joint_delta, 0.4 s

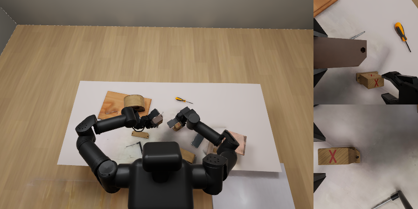R joints -34 -39 59 -100 42 17 83, 395 -160 127, 0 0 -100, 83 55 0, 51. L joints 115 133 92 -116 82 50 22, 376 48 189, 27 -42 -87, -83 -55 0, 44. Camera 6 3 1375, 40 2 -92, 1 -100 -2

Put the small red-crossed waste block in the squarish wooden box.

R500506511519501476487501 L499500500500502500501486
